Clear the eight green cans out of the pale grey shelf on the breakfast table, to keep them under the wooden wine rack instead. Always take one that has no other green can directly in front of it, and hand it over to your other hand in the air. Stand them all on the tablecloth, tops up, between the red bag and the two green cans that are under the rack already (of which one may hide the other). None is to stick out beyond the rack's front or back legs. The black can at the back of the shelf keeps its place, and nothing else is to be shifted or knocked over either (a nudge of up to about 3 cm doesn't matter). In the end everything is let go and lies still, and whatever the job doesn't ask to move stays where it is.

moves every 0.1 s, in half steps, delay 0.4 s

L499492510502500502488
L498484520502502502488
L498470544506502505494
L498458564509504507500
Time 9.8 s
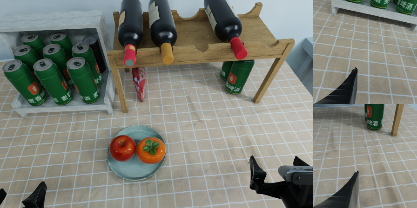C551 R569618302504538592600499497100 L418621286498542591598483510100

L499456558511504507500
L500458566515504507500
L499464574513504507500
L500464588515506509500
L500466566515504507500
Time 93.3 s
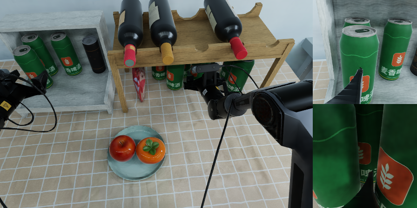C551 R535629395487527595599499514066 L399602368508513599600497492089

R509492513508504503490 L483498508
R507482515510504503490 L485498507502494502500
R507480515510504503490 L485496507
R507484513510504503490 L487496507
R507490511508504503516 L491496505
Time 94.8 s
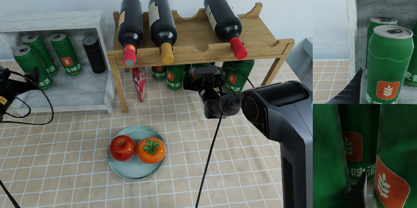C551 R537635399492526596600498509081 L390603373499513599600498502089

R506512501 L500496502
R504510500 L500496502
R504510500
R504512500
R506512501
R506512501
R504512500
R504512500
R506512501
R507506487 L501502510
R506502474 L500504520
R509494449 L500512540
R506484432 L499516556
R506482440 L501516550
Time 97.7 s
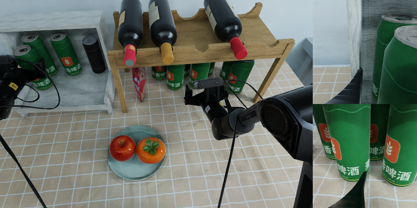C551 R533629377484528595598499517081 L387608389497513599600499503089

L504502500498500498486
L504502500500500498486
L504502500
L504502500
L504502500
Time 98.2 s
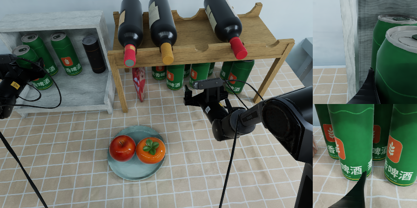C551 R533629376482527595598499519081 L388608390498513599600500502065

L504502500
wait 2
R496498498500498500500 L500472502506500499490
R493496493500496500500 L499442506514500499490
R489492489 L497414508522500500490
R489494491500496500500 L499408510524500500490
R478490480500488500500 L504384498524502500490
R467486469500482500500 L509356487526504502490
R467488471500482500500 L514352483528506503490
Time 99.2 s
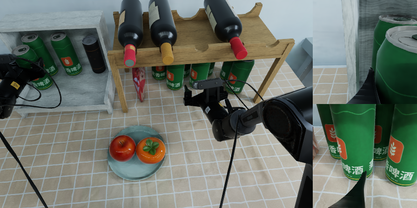C551 R532628375481527594598499520081 L388608390497513599600499503065

R461486468500480500500 L539354470528512505490
R459484466498480500500 L560370457526518504490
R453482461498476500500 L575384447522522504490
R466490473498484500500 L562396462522518504490
R466492473498484498517 L572400465522522504490
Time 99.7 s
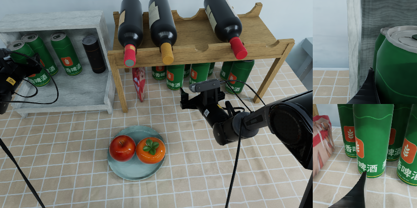C551 R527626371473527592596500529081 L388601389496512599600496504065

R465492469498482498517 L580402461524524504490
R457488464498478498509 L591406452522528504490
R465492471498482500500 L580408461524524502490
R465492471496482500500 L582410462524524502490
R463490468496480498500 L584414458524524502490
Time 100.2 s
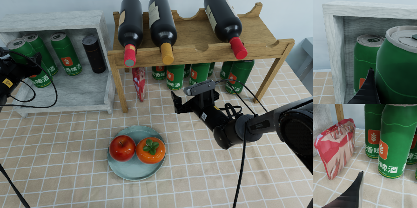C551 R519622365461526588591500541093 L396596381504513599600496496065

R457488464496478498500 L593416451522528502490
R464492473498482498500 L580418459522524500490
R465492471498482498500 L582418460522524500490
R463490468498480498500 L584420458522526500490
R457488464498478498500 L593422451522528498490
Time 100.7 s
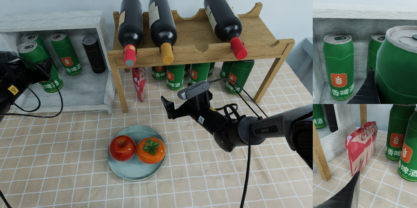C551 R511618358448526582585500553097 L410594373516513598599496484065

R466492473496482498500 L578424459522524498490
R466492473496484498500 L580424457522524498490
R462488472498482498500 L583424456520524498490
R457482470500478498500 L591424450520528498490
R464482479500482500500 L578426457520524496490
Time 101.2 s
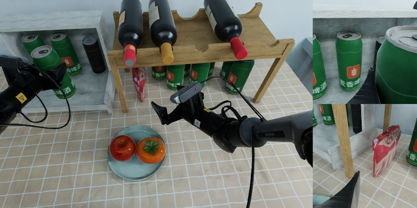C551 R503615351437526573576500565097 L424593366529514595596496472065

R464480479500482500500 L578430457520524496490
R460478476500482500500 L583430454520524496490
R454476472502480500500 L591430448520526496490
R464480479502484498500 L576428457520524496490
R464482481502484498500 L574428457520524496490
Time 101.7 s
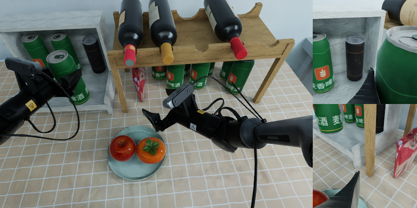C551 R496613345428527564566501575097 L438591358540514590592496460065

R462480478500482498500 L577430455519524494490
R458478474500480500500 L587432448519526494490
R466480481502484500500 L575434455517522494490
R471484483502488500500 L574436457517522494490
R473484485502488500500 L576436457517524494490
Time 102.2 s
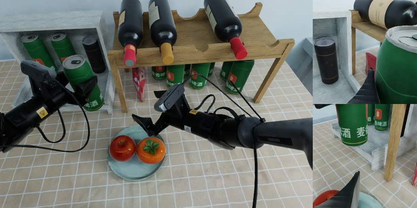C551 R488610339420527554556501583097 L452590351551513585586496449065

R471482485502488500500 L585436452517526492490
R477484492502490498500 L570436460517522492490
R482486494502492498500 L572434463517524492490
R488488499 L578432465515524491490
R488490499500496500500 L590432464515528489490
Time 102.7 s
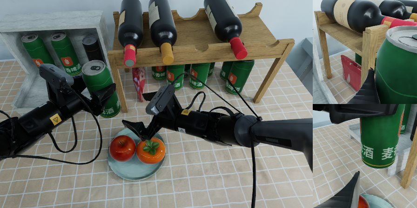C551 R481607333414527544546501589097 L467589344563513577578496437065

R492490501 L583434468515528489490
R495492506 L573438475515526489490
R497494508502500500460 L546442482515518489490
R497492508502502500460 L529440487515512489490
R497492508502502500465 L517438490515508489490
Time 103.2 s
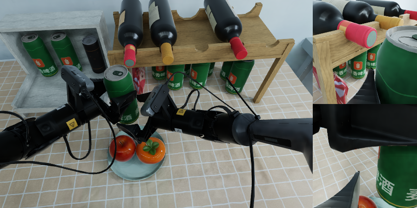C551 R478605331412527539541501591097 L481587337573513567568496427065

R486490495504496502484 L513436493517506490490
R487490493504496502485 L513436493517506488490
R487490493504496502485 L513436493517506490490
R493466493505496509490 L511460489513506493535
R499442494507496513490 L509484487508506499535
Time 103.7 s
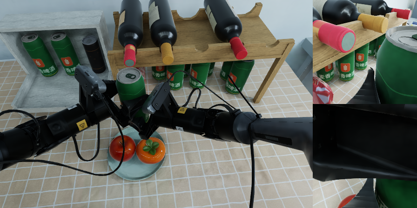C551 R480606332413528540542501591066 L487588335577514562563495423065

R516444503509502515490 L494498477506506501525
R531438517510510517490 L477518468501504506506
R553448531512518517490 L458516474501500506500
R569454539512522517490 L443510487504494504500
R576456543512524517490 L436504496504490502500
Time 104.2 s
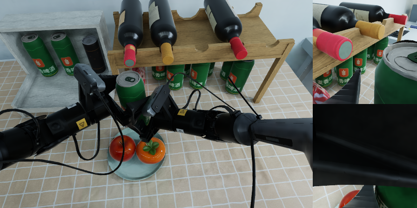C551 R480607331413530539541502591066 L488586335578511562562496422096

R553450535512518517490 L452500495504492502500
R549456535514516517490 L451502511504490502500
R553462535516516518490 L443504529504484502500
R565468540518520518490 L432506542504480502500
R551466537516516518490 L447510533502484502500
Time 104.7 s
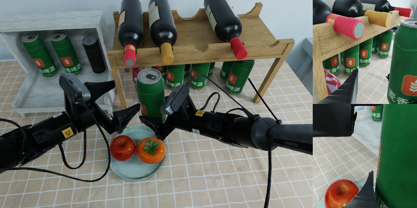C551 R493609335418531549552502585066 L479590333575513565566496425098

R534482539515518515490 L448514539502482502500
R522498540515518515490 L445514547502480502500
R520512546517520514490 L436512558502476502500
R516502542517518514490 L449506547502480500500
R507496557517518512490 L449506549504480502490
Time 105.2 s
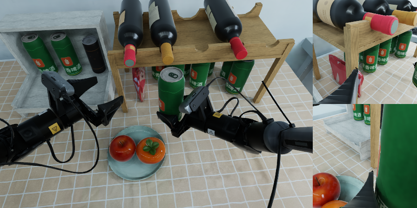C551 R504611339424528558561502579066 L467591339567512573574497433098

R497494572517520512490 L445508553502478502490
R492498586517522512490 L436510562502474502494
R491484575519516512490 L447508549502480502500
R486466581519516512490 L447510549502480504500
R479454590521516512490 L443512555500478504500
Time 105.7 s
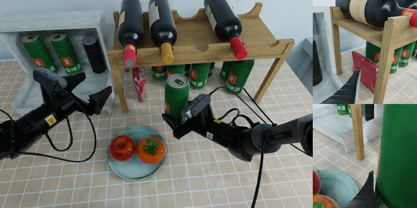C551 R508622345431529566570503572066 L457593349556512582583496444092

R472450602519518510490 L434514562500474504500
R480452584517516510490 L447510549500478502500
R478450582517516508490 L445512549500478502500
R474444588517518510490 L443510553500478504500
R465438597519518510490 L434512562500474504500
